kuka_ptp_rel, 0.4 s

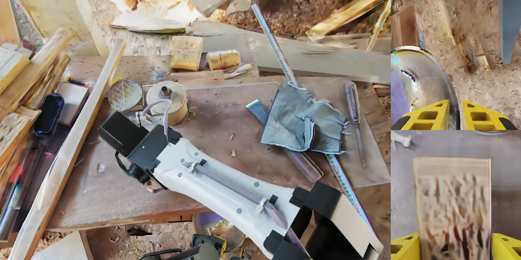R joints 51 115 87 -46 10 43, 301 93 59, 30 9 -95, 11 -99 -6, 57. L joints -71 102 12 42 2 36, 95 -54 -49, 20 -65 -74, -91 16 -38, 9. Camera 120 10 645, 40 -2 -92, -4 -100 0

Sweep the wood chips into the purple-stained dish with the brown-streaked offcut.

R: PTP_REL {A1 -6.30, A2 -5.86, A3 -7.04, A4 2.92, A5 -6.81, A6 -19.30}
R: GRIP(16.1)
L: GRIP(0.0)
